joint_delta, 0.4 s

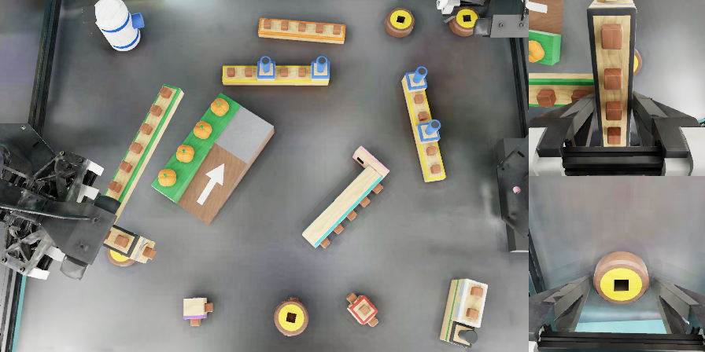R joints -71 14 29 0 46 -161, 331 -344 20, 1 0 -100, -1 100 0, 60. L joints -22 -27 48 0 57 0, -86 247 153, -8 -19 -98, -93 36 0, 30. Camera -167 -22 774, 25 5 -97, 3 -100 -4

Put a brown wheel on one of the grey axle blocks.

R501508501500496500501 L500500500500500500470
